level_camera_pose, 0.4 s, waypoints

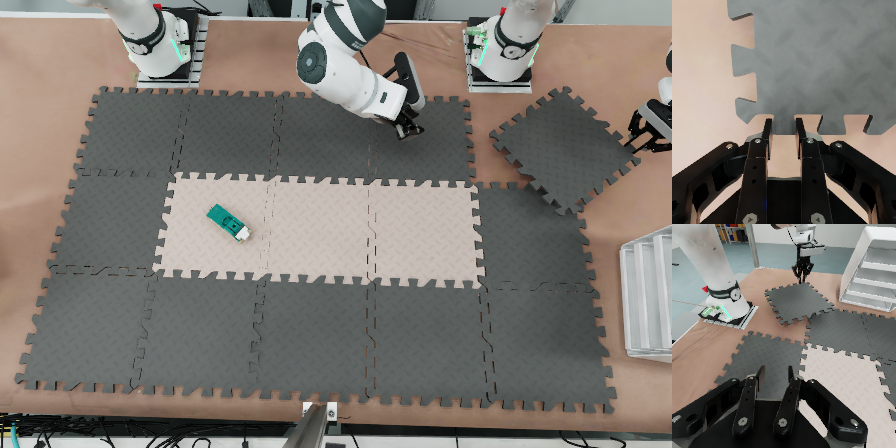R 181 827 536, 65 74 14, 20 1 -98, 42. L 786 958 546, -11 99 -7, -58 0 82, 25. Camera 1041, -1 95 32, 100 1 0
R545707384565574514520501402042 L696740386489599493442500582025

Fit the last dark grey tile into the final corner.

R545707384566574514520500402042 L679736381488599496471500596000
